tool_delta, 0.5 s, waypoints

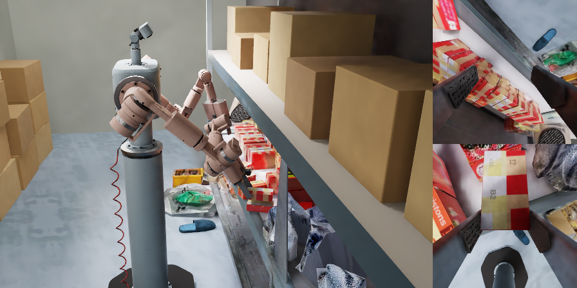R 144 817 1628, 53 84 -12, -21 0 -98, 60. L 38 732 2200, 29 96 1, -73 21 65, 82. Camera 893, 0 34 94, 100 0 0

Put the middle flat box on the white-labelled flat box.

R495499510501501500459 L500500500500500500500
